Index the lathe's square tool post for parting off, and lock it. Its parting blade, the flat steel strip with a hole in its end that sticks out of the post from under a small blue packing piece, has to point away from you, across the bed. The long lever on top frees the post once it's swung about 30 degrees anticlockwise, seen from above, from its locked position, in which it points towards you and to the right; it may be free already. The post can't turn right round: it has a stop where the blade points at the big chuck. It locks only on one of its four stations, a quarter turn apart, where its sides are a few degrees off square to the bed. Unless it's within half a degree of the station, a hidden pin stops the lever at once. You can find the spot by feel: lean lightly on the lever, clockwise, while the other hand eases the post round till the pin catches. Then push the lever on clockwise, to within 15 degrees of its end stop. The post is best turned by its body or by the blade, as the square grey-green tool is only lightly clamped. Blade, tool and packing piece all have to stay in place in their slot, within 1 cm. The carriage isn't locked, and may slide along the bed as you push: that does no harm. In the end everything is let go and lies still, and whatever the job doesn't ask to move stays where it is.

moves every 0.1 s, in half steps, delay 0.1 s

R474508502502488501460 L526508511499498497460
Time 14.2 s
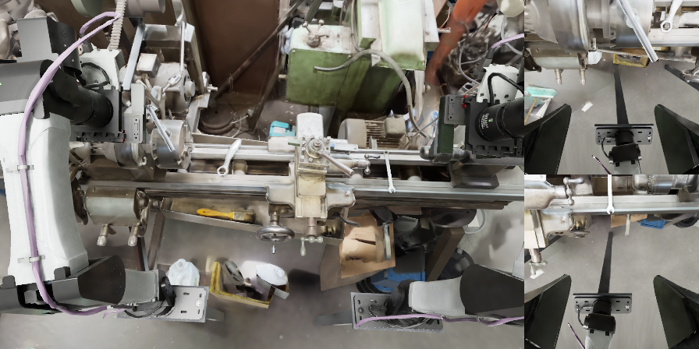C564 R589633328501590544600502494087 L428630335502587549600499497087

R448518503504476501460 L550518521498496493460
R431522504506466500473 L571526533495496490460
R427510503513464500500 L575532540495492490460
R431498504518466502500 L571532545495488490460
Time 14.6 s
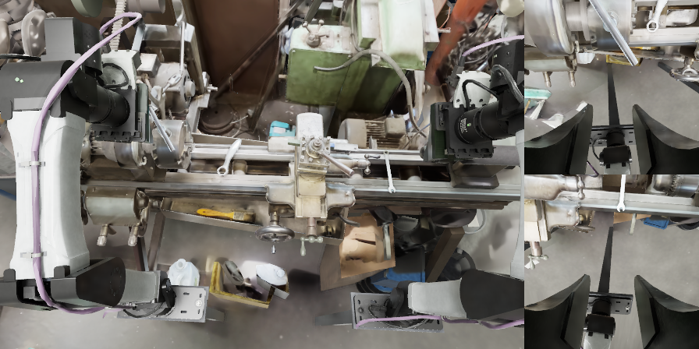C564 R582638329496591541600502505046 L436632337507588547600495495031

R431498504518466502500 L571532545497486490478
R430502506516464503500 L571530545498484489500
R430504506514464503500 L571528545498484489500
R430504506515464505500 L571530545498484489500
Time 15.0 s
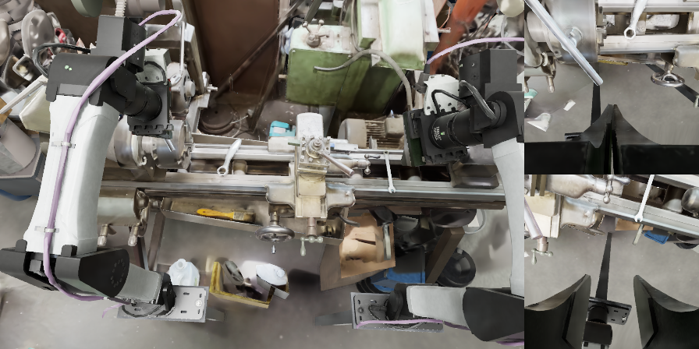C564 R572641329489589543597502522045 L449637342511589544599489497000

R430504506515464505500 L573530546497486490500
R431502504515466505500 L573528546499486491500
R428502505515464505500 L575526547499486489500
R428502505515464505500 L576522549502486488500
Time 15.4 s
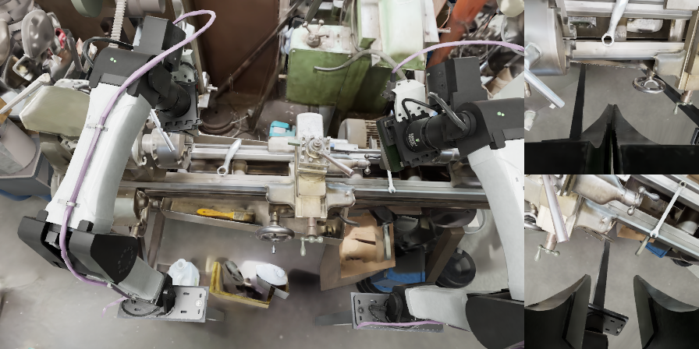C564 R561645330481588543592501539045 L461643348514591540599484501000

R431502504515464507500 L578518550502486488500
R435500505515466507500 L579514552504488489500
R439500505515468507500 L581514553504488489500
R439500505515470507500 L580514550502488488500
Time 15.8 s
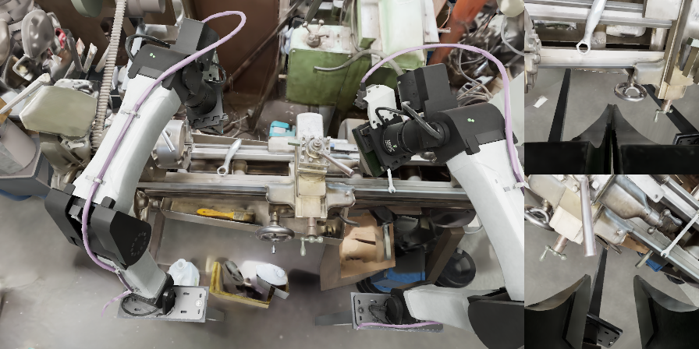C564 R551648331473587542584500554045 L473648353517591538598480506000

R457496502511478506500 L578516550502488488500
R474490502509486505500 L573514546502488488500
R489486502507492504500 L565512539501490490500
R492488499504494506500 L556508534501490490500
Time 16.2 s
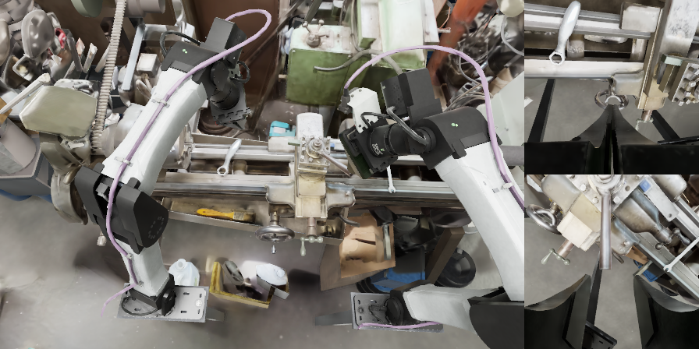C564 R546649331468585541579499562045 L485652359520591537596475510000

R490488499504496506500 L542502527503492492500
R492488499504496506500 L535502522503494492500
R494488498505496504500 L533502522502496494500
R494490498 L533502522502496494500
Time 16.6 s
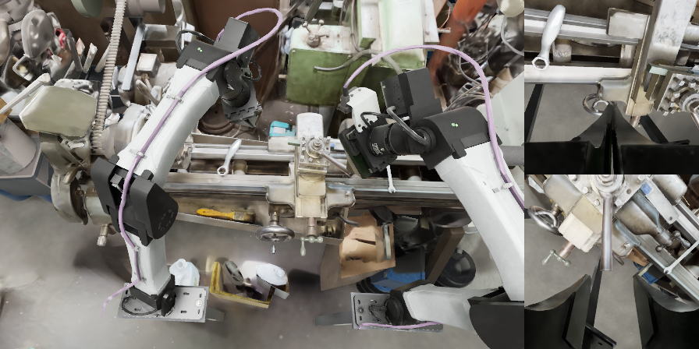C564 R545649332467585542578500563045 L490654362521590537595472513000

R497492497 L531504519
R499492497 L529504514
R499496497 L528502516
L528502518502498494500
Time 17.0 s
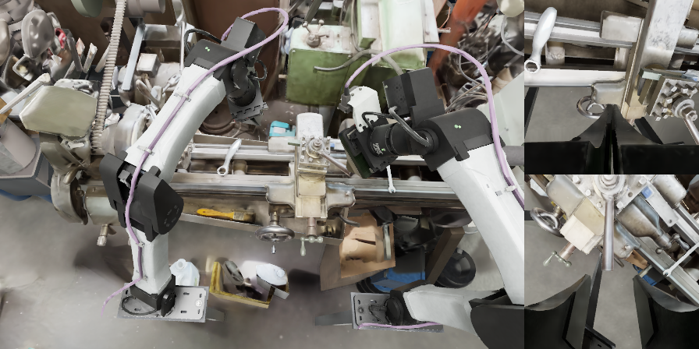C564 R545648331466584543577499563045 L493655363522590537595471514000

L525502515
L519502513
L518500510
L516498510
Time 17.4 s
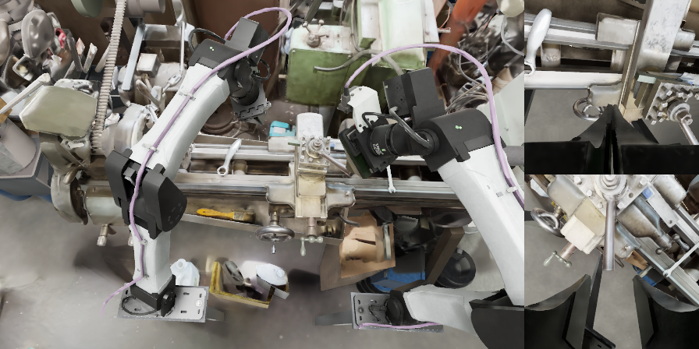C564 R545648331465583543577499564045 L495655364522590537594471515000

L514498509
L514498509
L514498509
L510498508
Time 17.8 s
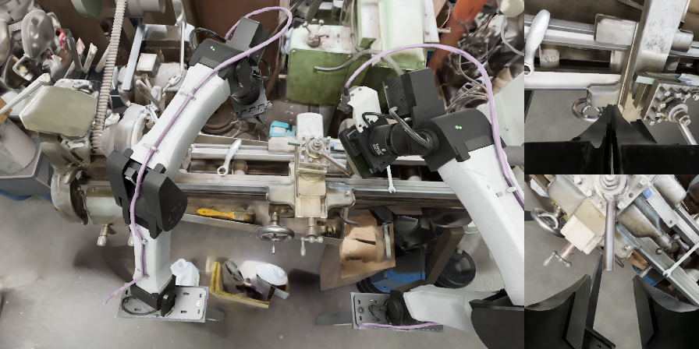C564 R545648331465583543577499564045 L495655365523590538594470515000

L507500504
hold
hold
hold
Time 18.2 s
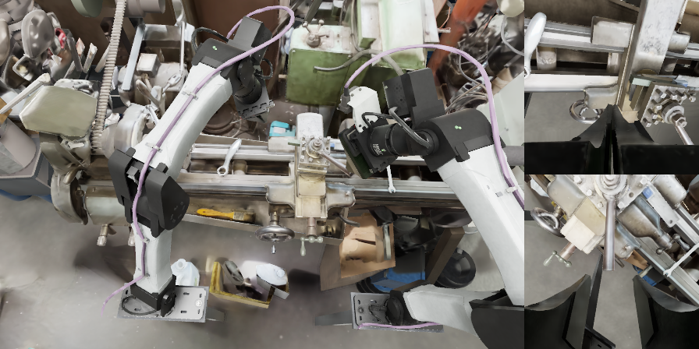C564 R545648331465584543577499564045 L497655366523589538594469515000

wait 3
R497516503489494488500
R491532508481488476500
R490550511474484466500
R496564511469484460500
R509568503477490467500
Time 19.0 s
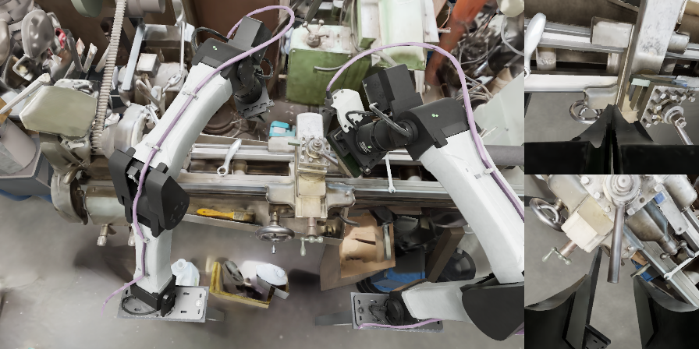C564 R541653333469589534572499569045 L497655366523589538594469515000

R518566498486496478500
R535548510494494487500
R544538526494490492500
R551514549499484496500
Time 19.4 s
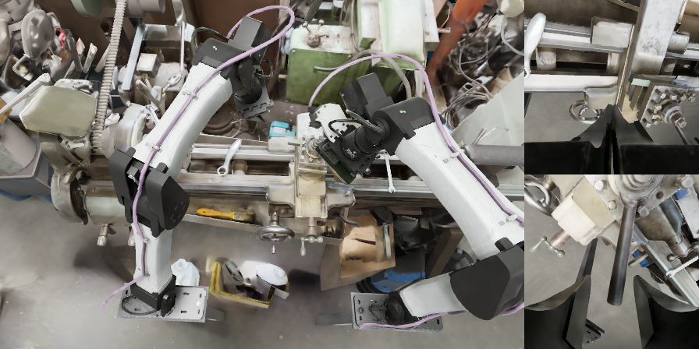C564 R542662332476594525568498573045 L497655366523589538594469515000

R557512562497478497500
R543508567494464500500
R542504580496454499500
R533502583500450500500
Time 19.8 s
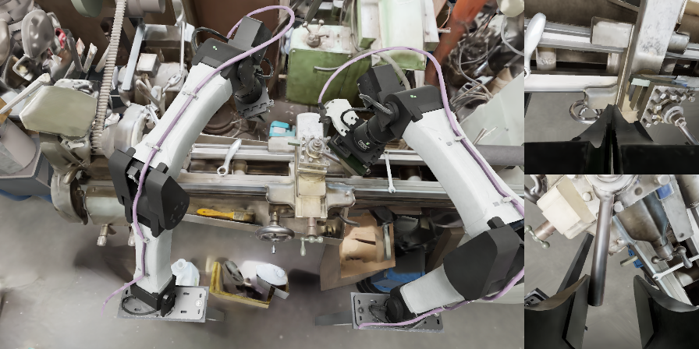C564 R548664337472595517560503580045 L497655366523589538594469515000

R523500582504450501500
R506494544508464503500
R492488510509478503500
R489468494509488503500
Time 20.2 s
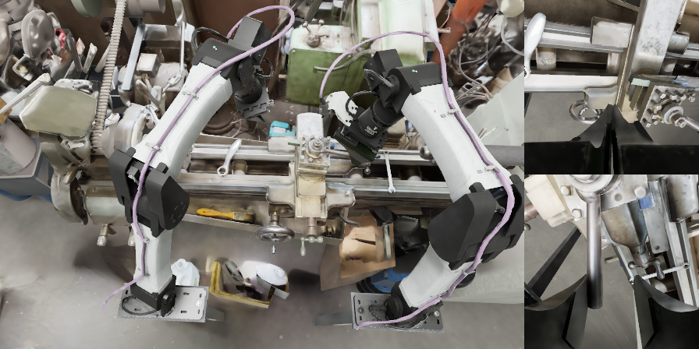C564 R551664344470595508544506590045 L497655366523589538594469515000

R488446485508492503500
R492426487506496502500
R496412488
R508432501501514496500
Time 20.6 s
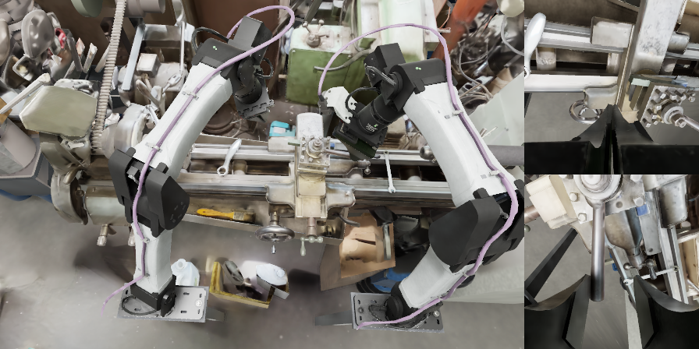C564 R549658345468594513540500592045 L497655366523589538594469515000

R518468510495532490500
R526502517488546485500
R530518529485554482500
R525520521486542485500
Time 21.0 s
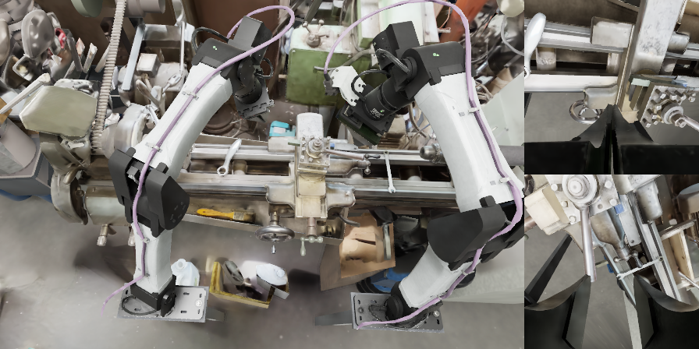C564 R550649349471593523550494586045 L497655366523589538594469515000

R524516523488542485500
R523512518491540484500
R521508524494540485500
R519512513492530487500
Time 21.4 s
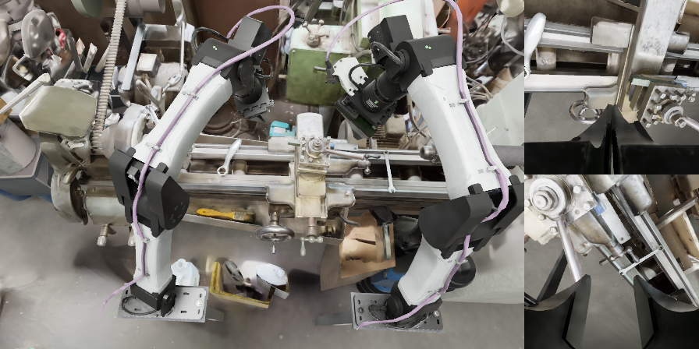C564 R552650354479594526565493576045 L497655366523589538594469515000

R518514508491528489500
R518512508491526489500
R517512512491526489500
R517514512491526489500
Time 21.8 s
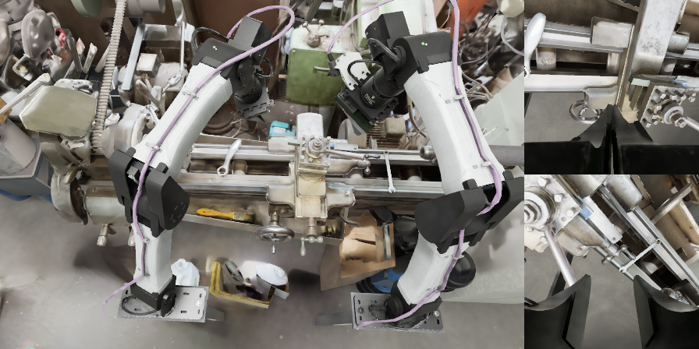C564 R553650357485594529573491568045 L497655366523589538594469515000

R518516510489526488500
R517516506489524490500
R515514501486558504500
R515516494483592518500
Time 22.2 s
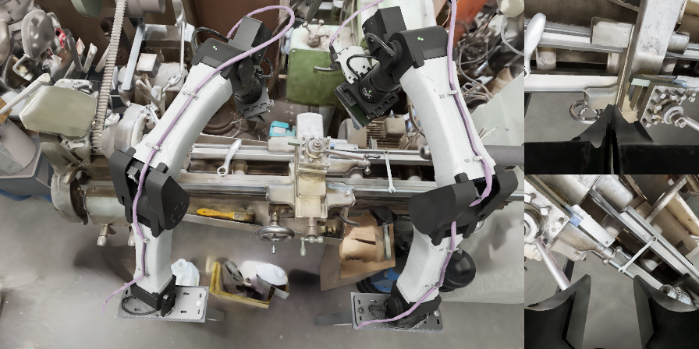C564 R553650360489595531579489560045 L497655366523589538594469515000

R513514492480622529500
R515516493478638535500
R516516495479648537500
R513516494478650541500
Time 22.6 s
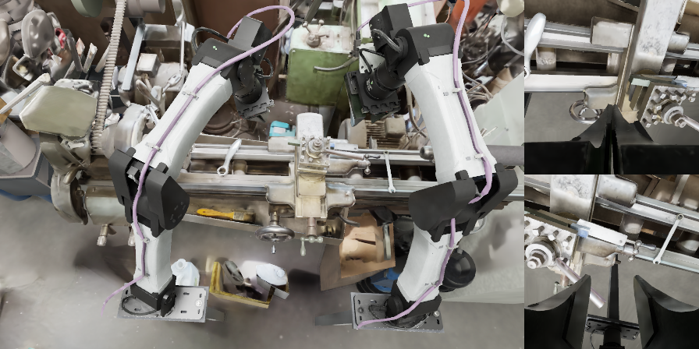C564 R553650359491595531599505514045 L497655366523589538594469515000

R509518492478650541500
R506508494481652542500
R505490498490652543500
R506478502494654542500
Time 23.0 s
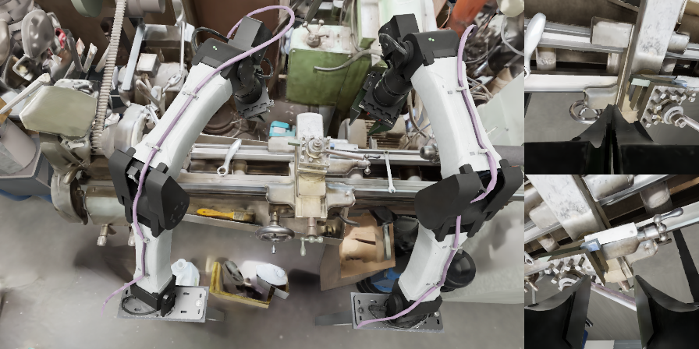C564 R554655358494597524582519446045 L497655366523589538594469515000

R507476504497654541500
R506482508496654543500
R508488509495612532500
R509490510497572520500
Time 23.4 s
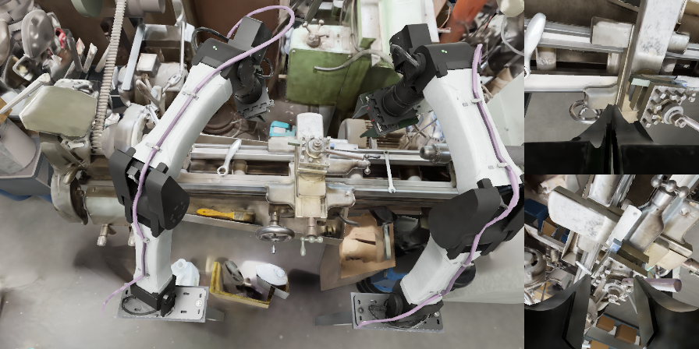C564 R553653357494596526524527407045 L497655366523589538594469515000

R511490510499540510500
R511494504498524506500
R513496498497516503500
R512496496497512501500
